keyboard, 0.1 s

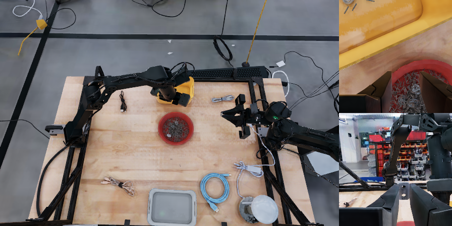R 216 777 357, -99 -14 4, 4 0 100, 8. L 16 907 487, 23 97 8, 88 -17 -44, 23. Camera 1015, 0 91 43, 100 0 0

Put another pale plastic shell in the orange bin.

R> x8 L> d4 f13 s16 k2 q8 j3
